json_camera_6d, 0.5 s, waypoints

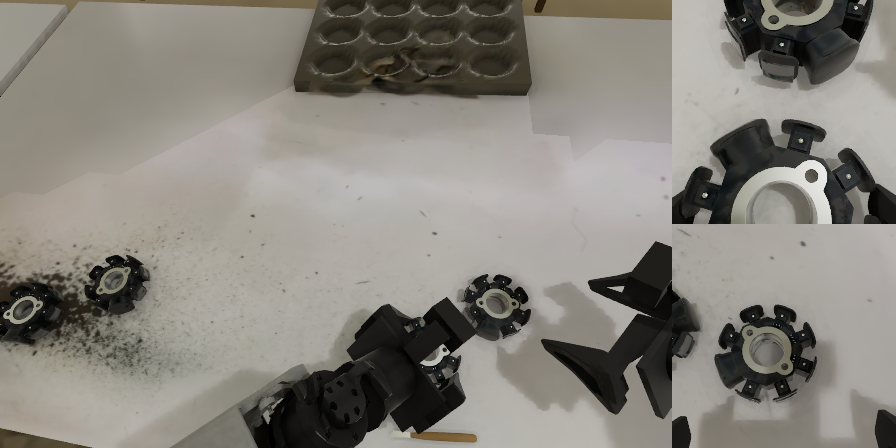R 259 100 399, -43 -10 90, 74 -62 28, 89. L 114 158 469, 62 -2 78, 56 71 -43, 81. Camera 517, -7 -49 -87
{"right": {"position": [0.259, 0.100, 0.399], "rotation": [-0.528, -0.781, -0.334, 0.735, -0.617, 0.281], "gripper": 0.089}, "left": {"position": [0.114, 0.158, 0.469], "rotation": [0.546, -0.708, -0.447, 0.563, 0.706, -0.430], "gripper": 0.081}}

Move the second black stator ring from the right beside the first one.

{"right": {"position": [0.259, 0.100, 0.399], "rotation": [-0.528, -0.781, -0.333, 0.735, -0.617, 0.281], "gripper": 0.090}, "left": {"position": [0.122, 0.157, 0.471], "rotation": [0.547, -0.698, -0.462, 0.543, 0.716, -0.438], "gripper": 0.040}}
